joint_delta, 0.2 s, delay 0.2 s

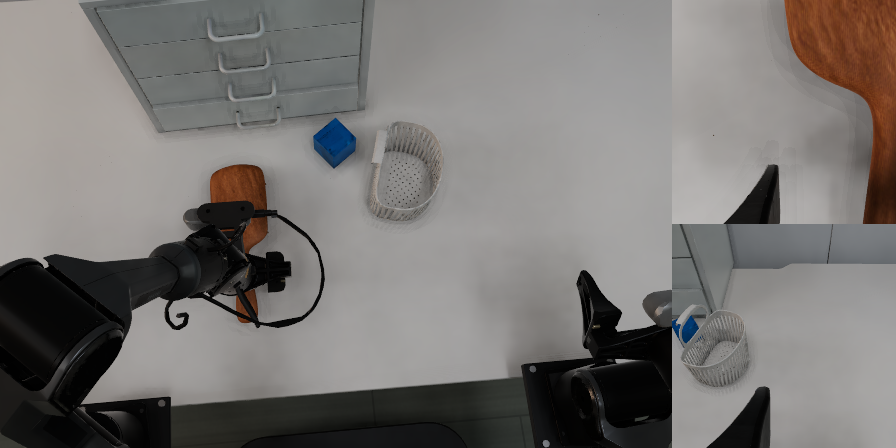R joints 2 1 -29 -1 61 2, 108 -299 305, 87 5 -49, 4 -100 -3, 100. L joints -48 108 -37 13 21 -52, 211 139 36, 13 0 -99, -2 -100 0, 86. Camera -1 19 928, 30 -3 -95, -10 -100 0

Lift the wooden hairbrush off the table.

L509517469481524519499
